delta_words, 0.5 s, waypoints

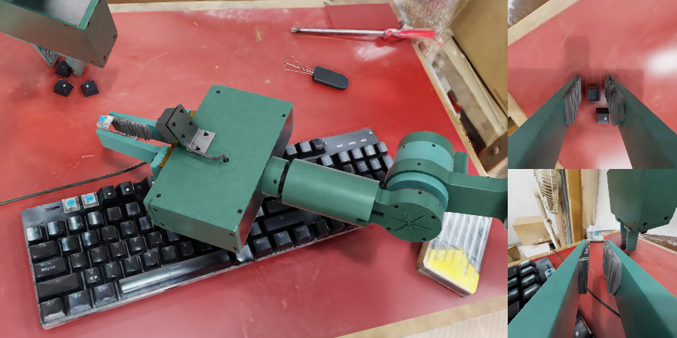R -57 428 269, -89 27 35, 37 0 93, 15. L -142 493 410, 8 95 29, 96 0 -28, 28. Camera 509, 17 86 48, 98 -19 0

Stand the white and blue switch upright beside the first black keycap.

R right 4 down 7 away 1 tipright 1 close 8 L right 1 up 13 near 1 tipaway 0 close 2
